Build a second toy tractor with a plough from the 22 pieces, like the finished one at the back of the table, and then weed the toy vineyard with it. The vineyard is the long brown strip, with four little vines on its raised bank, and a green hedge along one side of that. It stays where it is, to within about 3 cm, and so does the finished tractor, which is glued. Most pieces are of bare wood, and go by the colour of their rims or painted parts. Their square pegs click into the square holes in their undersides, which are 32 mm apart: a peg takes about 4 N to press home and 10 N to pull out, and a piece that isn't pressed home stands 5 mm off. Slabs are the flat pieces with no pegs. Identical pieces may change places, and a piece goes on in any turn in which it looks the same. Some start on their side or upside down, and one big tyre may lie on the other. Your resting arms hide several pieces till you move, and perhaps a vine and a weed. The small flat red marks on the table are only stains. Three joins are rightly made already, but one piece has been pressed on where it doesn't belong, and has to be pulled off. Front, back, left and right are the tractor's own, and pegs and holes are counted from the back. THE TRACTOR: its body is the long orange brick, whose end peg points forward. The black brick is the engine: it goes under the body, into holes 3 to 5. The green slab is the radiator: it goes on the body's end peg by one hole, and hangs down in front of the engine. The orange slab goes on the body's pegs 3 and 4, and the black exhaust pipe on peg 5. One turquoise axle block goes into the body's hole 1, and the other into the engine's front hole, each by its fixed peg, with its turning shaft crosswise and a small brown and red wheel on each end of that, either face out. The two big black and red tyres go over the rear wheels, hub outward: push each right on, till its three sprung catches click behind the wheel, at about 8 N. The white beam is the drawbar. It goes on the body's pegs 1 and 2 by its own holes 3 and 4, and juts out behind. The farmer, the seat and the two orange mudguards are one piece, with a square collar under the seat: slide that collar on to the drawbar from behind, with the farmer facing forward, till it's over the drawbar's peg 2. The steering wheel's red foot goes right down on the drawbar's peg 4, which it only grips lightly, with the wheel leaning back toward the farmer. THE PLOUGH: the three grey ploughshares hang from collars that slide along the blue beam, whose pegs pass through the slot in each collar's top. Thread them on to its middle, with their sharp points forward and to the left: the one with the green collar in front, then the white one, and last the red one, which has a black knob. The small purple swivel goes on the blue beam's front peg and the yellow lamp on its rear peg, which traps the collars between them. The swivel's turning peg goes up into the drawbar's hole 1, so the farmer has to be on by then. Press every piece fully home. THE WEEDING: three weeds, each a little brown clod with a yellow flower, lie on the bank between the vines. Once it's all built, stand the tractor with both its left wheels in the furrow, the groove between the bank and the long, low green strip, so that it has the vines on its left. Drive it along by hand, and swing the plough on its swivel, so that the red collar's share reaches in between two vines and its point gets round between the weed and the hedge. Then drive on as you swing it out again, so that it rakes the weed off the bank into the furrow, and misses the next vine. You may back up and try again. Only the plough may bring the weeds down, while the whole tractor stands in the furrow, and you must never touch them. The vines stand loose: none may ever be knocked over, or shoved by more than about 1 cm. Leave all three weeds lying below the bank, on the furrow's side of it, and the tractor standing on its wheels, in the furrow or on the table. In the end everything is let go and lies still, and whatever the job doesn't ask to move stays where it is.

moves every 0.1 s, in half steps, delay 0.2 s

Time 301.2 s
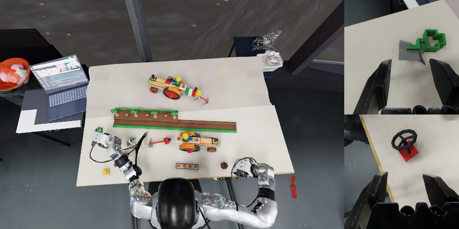C568 R578745272452587515530501595047e585691224 L392746312428564527531495595048e448721263

hold
hold
R493496510500484497500
R486490518500472497500
R489494513500476497500
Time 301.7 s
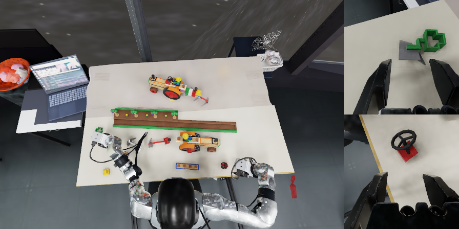C568 R577745273452587515529500596047e585691224 L392746312428564527531495595048e448721263

R494500505498476497500
R493498507498472494500e501476536
R494498509498476494500e500472534
R494500502496478495500
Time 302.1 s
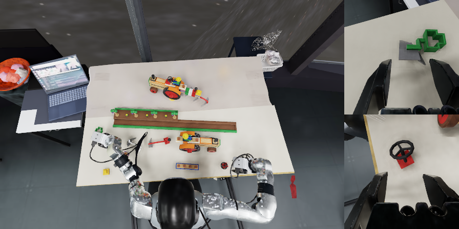C568 R575743276452587507512498599047e585691229 L392746312428564527531495595048e448721263

R491500504499472496500
R498500504499464488500
R506506498497464485500
R513514493496468488500e497500527
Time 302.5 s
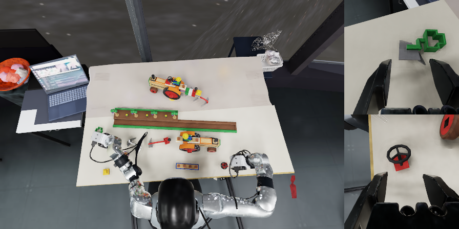C568 R573742278455589500494497600047e585688234 L392746312428564527531495595048e448721263

R517516493496470488500e497500527
R519518491495474489500
R511514492495486494500
R508506494496496495500
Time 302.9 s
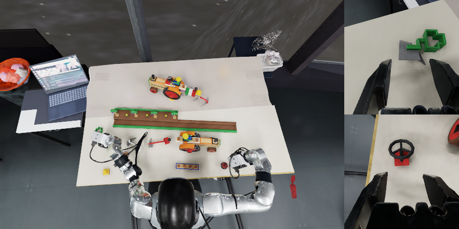C568 R574743278462592491473498596047e585689239 L392746312428564527531495595048e448721263

R508500497
R506498501
R506500501
hold
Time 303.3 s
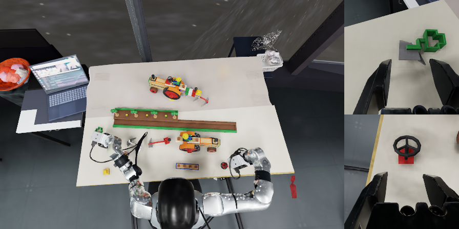C568 R575745277464593488469500595047e585691240 L392746312428564527531495595048e448721263

hold
hold
hold
hold
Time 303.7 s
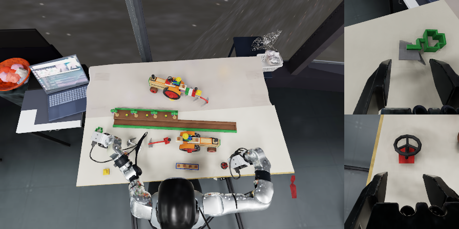C568 R575745277465593488470501595047e585691240 L392746312428564527531495595048e448721263

R492512499497500512500
R483526497492500526500
R478536494494500522500
R483536487495500511500
R485534486
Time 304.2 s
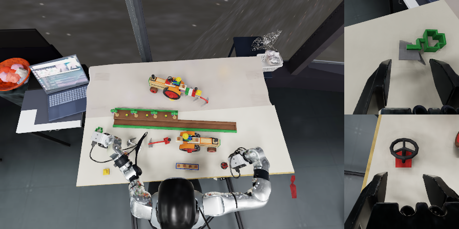C568 R573747277457589487469500595047e584695242 L392746312428564527531495595048e448721263

R484528492
R488518494e500490507
R490516493e500486507
R489516491
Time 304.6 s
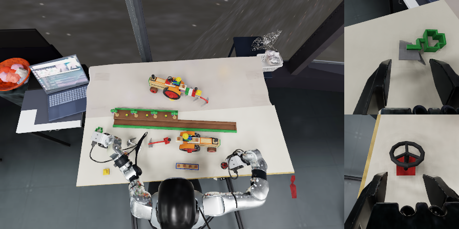C568 R571752276455588486470500595047e584697242 L392746312428564527531495595048e448721263

R486520491
R486516495
R488518494
R491514494
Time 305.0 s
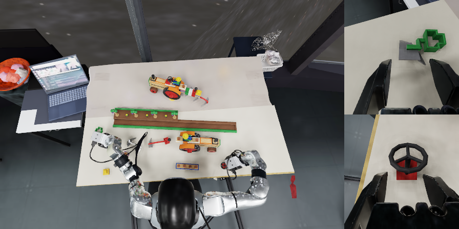C568 R570755276455588486470500595047e584696243 L392746312428564527531495595048e448721263

R493508493497500502464
R494504495497500502464e501494504
R494504495498500501478e501494504
R494504495498500501487
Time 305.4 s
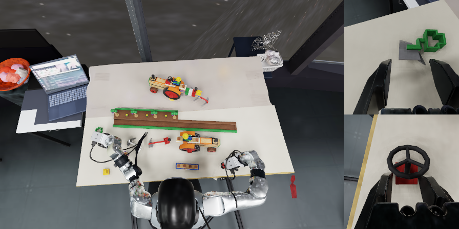C568 R569756275455588486469500595030e584696243 L392746312428564527531495595048e448721263

R494504495500500503487
R495502496498500501487
R498502497
R498502497
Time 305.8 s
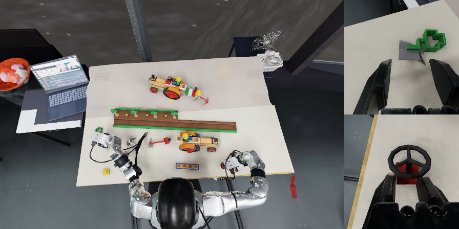C568 R569756275455588486469500595025e584696244 L392746312428564527531495595048e448721263

hold
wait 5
L489508505499502498500
L481516511
L477520512
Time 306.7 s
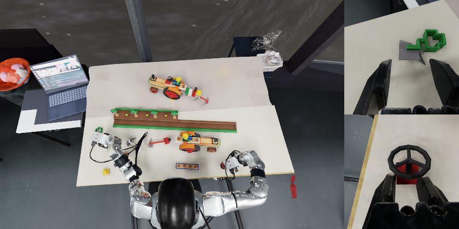C568 R569756275455588485469500595025e584696244 L392746312428564527532495595048e447720263

L480520510496500501500
L486512505
L490510503
L488508501
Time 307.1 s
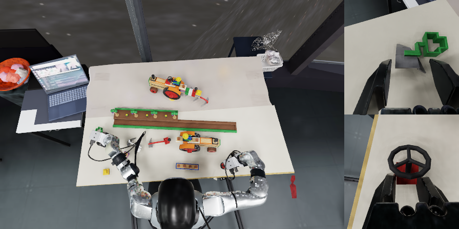C568 R569756275455588485469500595025e584696244 L389749314430566527532495595048e445717264

L484508502
L484510502
L485510503
L488506501
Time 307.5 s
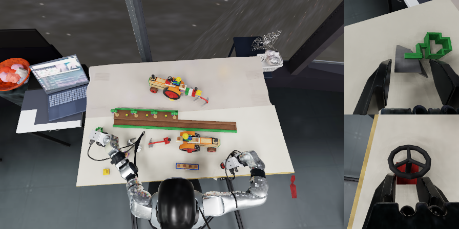C568 R569756275455588485469500595025e584696244 L387751315430566527532496595048e444715265

L494502499498500501474
L496500498498500501474
L496498498500500503485
L496498498500500503488
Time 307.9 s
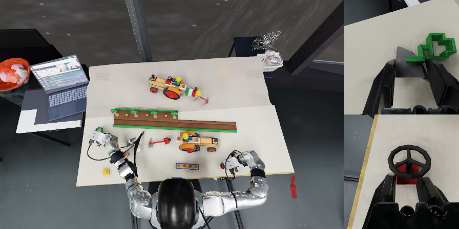C568 R569756275455588485469500595025e584696244 L386752315430566527532496595036e443714266

L496496498500500503488
L496498498498500501488
hold
hold
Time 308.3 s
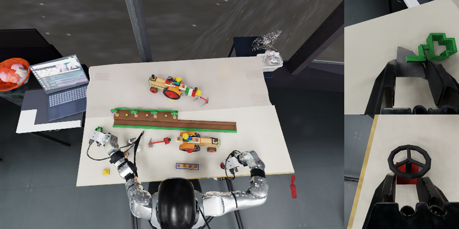C568 R569756275455588485469500595025e584696244 L386752315429566527532496595035e443714266

hold
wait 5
R499484498 L501480502
R499466498 L501462502
R476448508500500507490 L499460496
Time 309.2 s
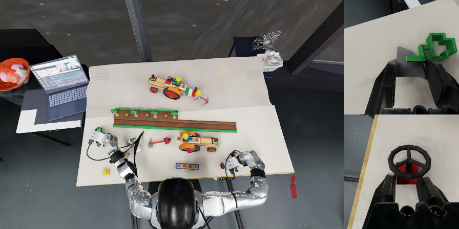C568 R569756275455588485469500595025e584695243 L385752315429566526532497595035e443713266

R456440517502498513490 L500472490503500498490
R454452518503498515490 L500484490
R451450518502500513490 L502492486503502498490
R447444519501502514490 L504494485503504498490
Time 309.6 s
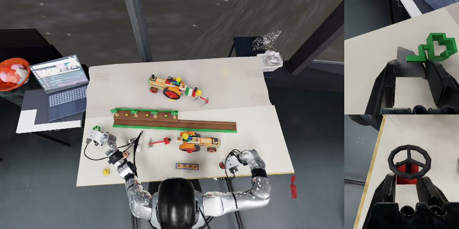C568 R564749275452586484469500595025e584690243 L385745314429565527533497594035e442714265

R438436520499502516490 L503490483506504498490
R438436523499504516490 L507490483506506498490
R440434526498506514490 L509492479504508499490
R443434527498508511490 L511490477506510501490
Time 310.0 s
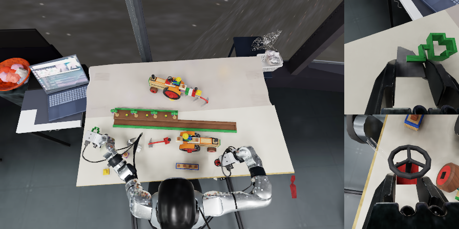C568 R555740278444581483469499595025e584687243 L385743312429564529535496594035e442716263

R451436538501512509490 L512492476507514503490
R461438548502516506490 L517498475507516503490
R467442556504518505490 L520500476507518503490
R471448563504520502490e491494531 L522502476506518501490
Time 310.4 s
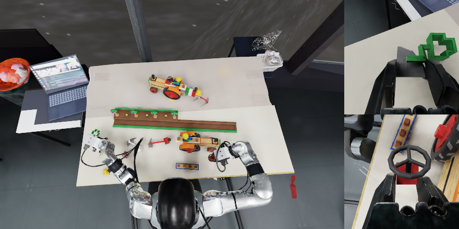C568 R546729283439577485474498596025e583684245 L386742307430563535540495591034e442721258

R477450566507522500490e489494535 L525504477506520501490
R486466552503520498490 L521506482504516499490
R487474554502522499490 L525508480503516498490
R485466565505524496490 L530512473500518497490
